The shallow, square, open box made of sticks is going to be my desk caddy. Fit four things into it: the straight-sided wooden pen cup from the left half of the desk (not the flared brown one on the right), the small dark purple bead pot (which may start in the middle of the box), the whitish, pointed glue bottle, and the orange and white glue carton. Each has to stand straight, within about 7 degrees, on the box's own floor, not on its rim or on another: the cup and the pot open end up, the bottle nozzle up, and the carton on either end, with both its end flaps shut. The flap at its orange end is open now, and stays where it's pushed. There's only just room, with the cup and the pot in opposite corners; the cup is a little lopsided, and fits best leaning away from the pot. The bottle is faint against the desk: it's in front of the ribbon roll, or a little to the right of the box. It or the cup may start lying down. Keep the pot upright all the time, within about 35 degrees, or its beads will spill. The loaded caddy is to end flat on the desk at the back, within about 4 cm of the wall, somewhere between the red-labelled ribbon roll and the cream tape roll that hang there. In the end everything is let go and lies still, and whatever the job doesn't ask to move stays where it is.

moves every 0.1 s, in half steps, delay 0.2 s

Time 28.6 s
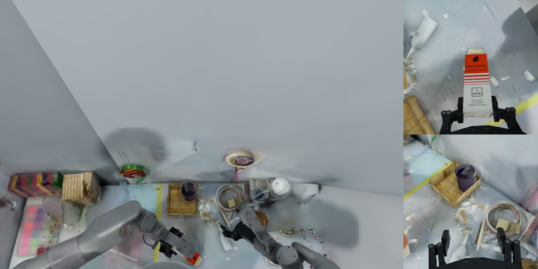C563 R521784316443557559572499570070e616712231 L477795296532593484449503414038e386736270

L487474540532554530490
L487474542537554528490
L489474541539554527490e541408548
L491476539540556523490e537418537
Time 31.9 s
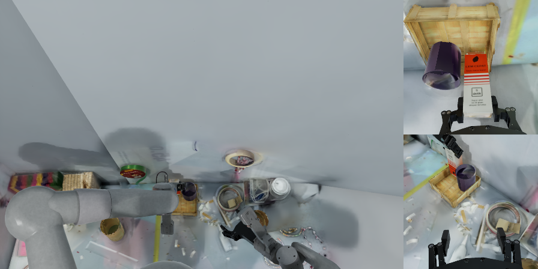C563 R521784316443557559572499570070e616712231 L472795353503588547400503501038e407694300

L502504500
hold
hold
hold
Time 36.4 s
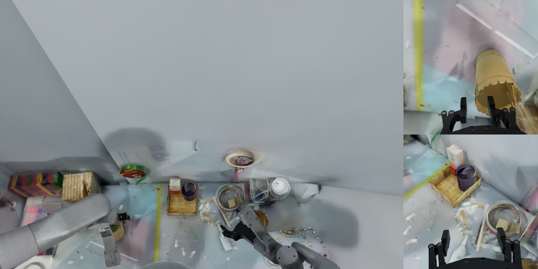C563 R521784316443557559572499570070e616712231 L425792316498599510403500474031e370691266

L498512500
L500506500500500500469
L500506500500500500469
L500504500500500500481
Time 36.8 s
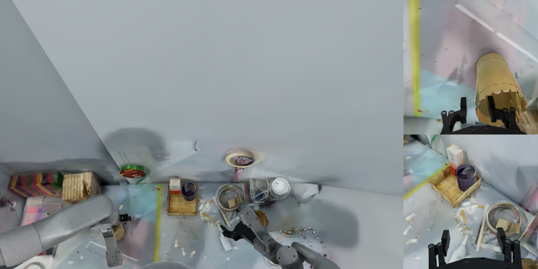C563 R521784316443557559572499570070e616712231 L425795316498600510403500474025e371692267

hold
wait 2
L498488498
L498474498
L522458511500512498498
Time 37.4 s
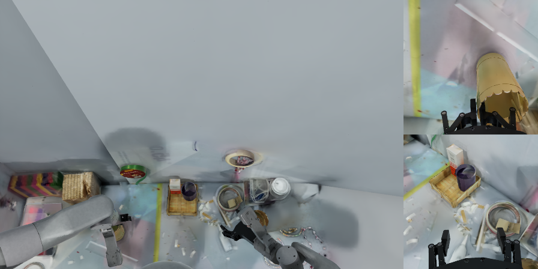C563 R521784316443557559572499570070e616712231 L424795316497599510403500474004e371692268

L543450528503522497498
L574454547505534495498
L592462559507544495498
L605472562507546495498
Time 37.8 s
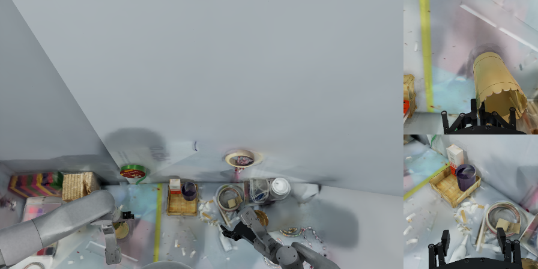C563 R521784316443557559572499570070e616712231 L430788318500600509401501485003e373689270

L608480560507544495498
L600490548505536497498e558518562
L590494538505528497498e552526552
L568500519503516497498
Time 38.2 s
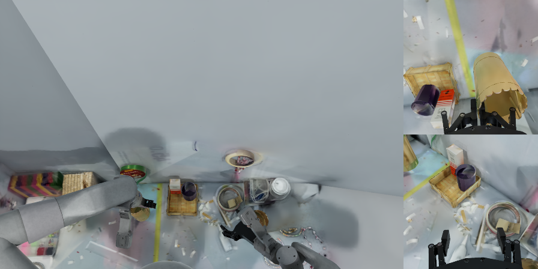C563 R521784316443557559572499570070e616712231 L450783330506599512401504516003e384687283

L543500507500506498498
L520500504
L507498504
hold
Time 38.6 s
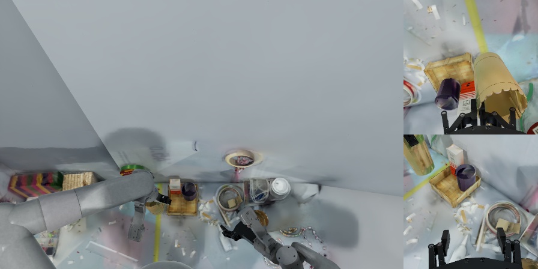C563 R521784316443557559572499570070e616712231 L462783333509599513404505526003e391690290

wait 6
L516500503502500511498
L529502506502500521498
L554502506501502513498
L566504506
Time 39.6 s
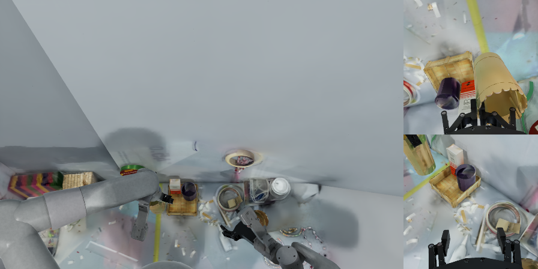C563 R521784316443557559572499570070e616712231 L464783334504599513403501525003e395690293

L567504504
L565504504
L547504510
L533504515e543488511
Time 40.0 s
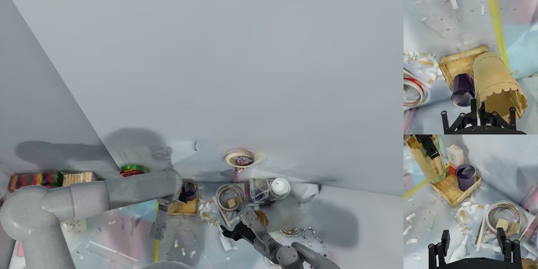C563 R521784316443557559572499570070e616712231 L477784335501599514403497526003e408689299

L517510514e531486507
L505512513
L498522508
L498528502
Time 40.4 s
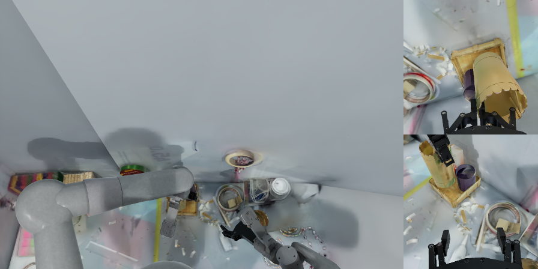C563 R521784316443557559572499570070e616712231 L483785337501599514403498526003e415689302

L496532499
L498530500
L498530500
L498528500
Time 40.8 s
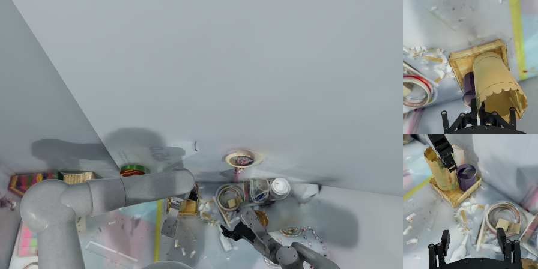C563 R521784316443557559572499570070e616712231 L483790338501599514403497526003e416691303

L496518499
L496506499
hold
hold
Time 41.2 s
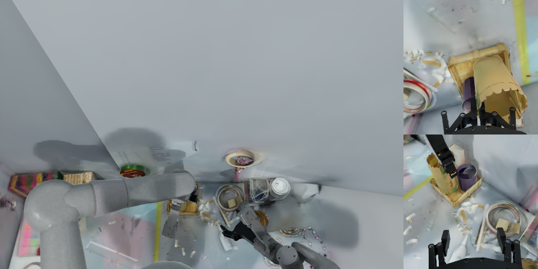C563 R521784316443557559572499570070e616712231 L483794338501599514403497526003e417693303

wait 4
L498502500500500502520
L498500500500500502520
L498500500500500500516
hold
hold
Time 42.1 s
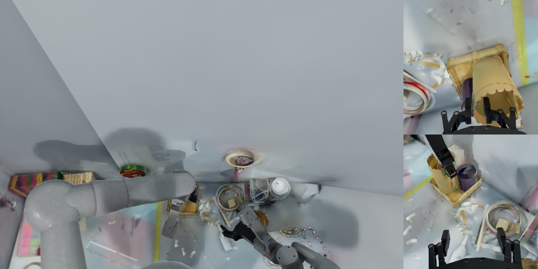C563 R521784316443557559572499570070e616712231 L483794338500599514403497526019e417693303

hold
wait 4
R498502498497494497488 L502480498
R497506497493488494488 L501462496
R496508501491472486492 L495452495498492502500
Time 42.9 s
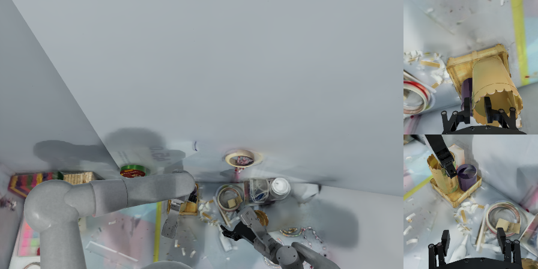C563 R520784316443558558571500570068e616713231 L483794337501599513403497526021e417693303

R492510500488460481500 L490450492494482501500
R492506508490456479500 L483458486484462501500
R490506510493452478500 L475466482476448499500
R487504512494450478500 L468474485474440496540e486476491
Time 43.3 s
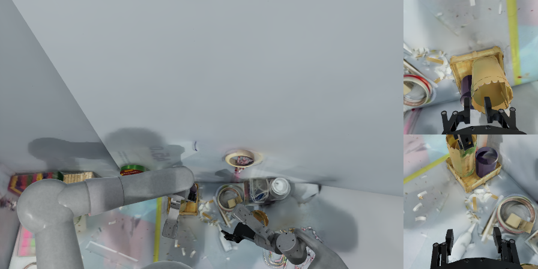C563 R520788312439570538552500585059e614717234 L482785334499600508401498516021e415688302

R485502513498448481500 L465478484475438494540e476474489
R485502513500446482500 L458482487477438495538
R485504511502442480500 L457486482475436491519
R485506511506438483500 L458492478476436487508
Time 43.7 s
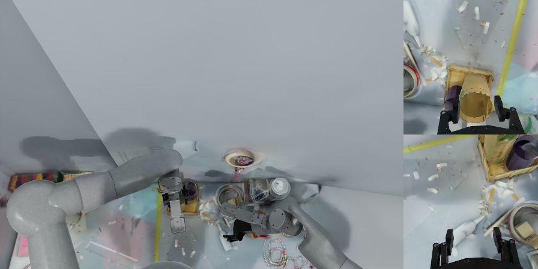C563 R519792311443581510517500599059e610727246 L476780329504599488403500474057e411685300

R486506509505436485500 L458494475477436485500e428500464
R488510508505436485500 L459496473478436481500e420502452
R486510507509436488500 L452498475481436482500
R487510505508434492500 L453502473484436478500
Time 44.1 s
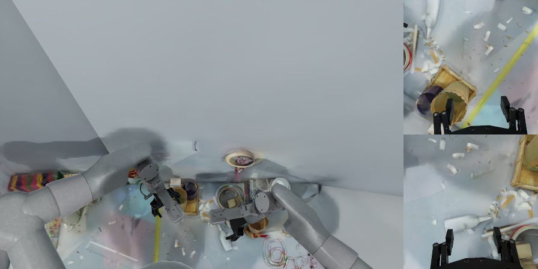C563 R518795310455588487472500596059e603730262 L469778324523595477426501433070e397686293

R489510504506434493500e469438587 L455504470487438477500
R497508512508434493500 L454508467489436475500
R499506514509434496500 L454508467489436475500
R496508507504434499500 L452510465491438476500
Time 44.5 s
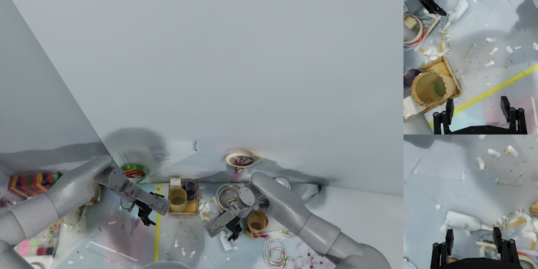C563 R517799309470591472431499572059e595724277 L461777319547587484463503407070e379690278

R496508507502434498500 L452512467495438474500e439544358
R496508507500434500500e437450562 L450514465500436473500e452540346
R497508505498434500500 L450516465502436474500
R500508508496436499500 L451516463503436476500
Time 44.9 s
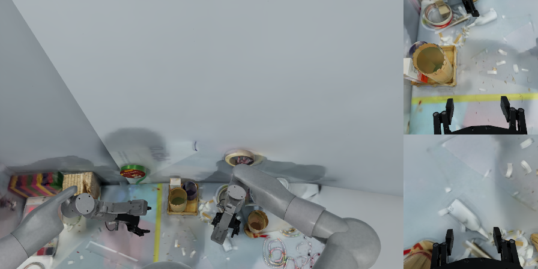C563 R517802309486592463405498532059e586716289 L452779314565576508508503400070e365697252

R499510504492436498500 L449520460505436477500
R501512504490440498500e411466544 L453522461505442479500
R501510504489446495500 L455524462504448482500
R502510502493466494500 L470518471503464488500
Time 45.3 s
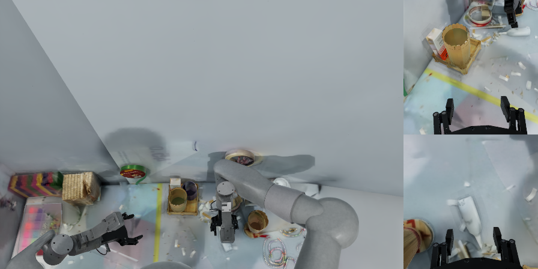C563 R517804309504589455401498487059e572710298 L442781309566562542552503414070e362699225

R498514498497484497500 L482514478502478492500e503482484
R501510496498494500500e478488507 L492508490501490496500e500486502
R500506498e485484505 L498508491
R503498507
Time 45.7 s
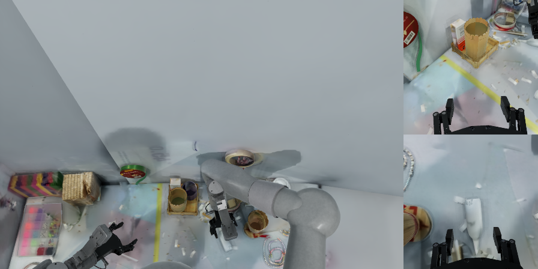C563 R518806309515587453406498467059e562708302 L437783305559555559570501429070e364696215

R499498504
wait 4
R499514496500498500500
R498526491500496500500
R498538479500496500500
